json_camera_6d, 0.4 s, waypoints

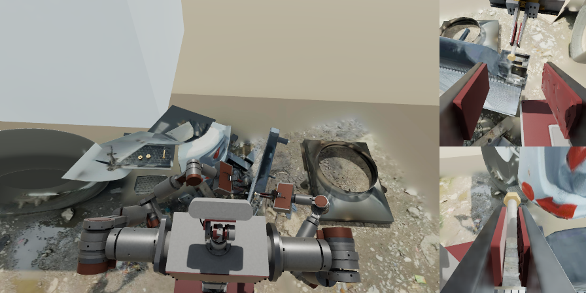R 236 266 1304, -88 -2 47, 30 -79 54, 7. L 105 200 1230, 76 40 52, -6 84 -55, 40. Camera 1361, 3 -54 -84
{"right": {"position": [0.236, 0.266, 1.304], "rotation": [-0.359, -0.614, -0.704, 0.299, -0.789, 0.536], "gripper": 0.007}, "left": {"position": [0.105, 0.200, 1.230], "rotation": [0.648, -0.382, -0.659, -0.063, 0.835, -0.546], "gripper": 0.040}}

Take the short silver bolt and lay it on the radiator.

{"right": {"position": [0.240, 0.270, 1.309], "rotation": [-0.359, -0.614, -0.703, 0.298, -0.789, 0.537], "gripper": 0.000}, "left": {"position": [0.105, 0.200, 1.229], "rotation": [0.643, -0.388, -0.660, -0.066, 0.831, -0.553], "gripper": 0.040}}
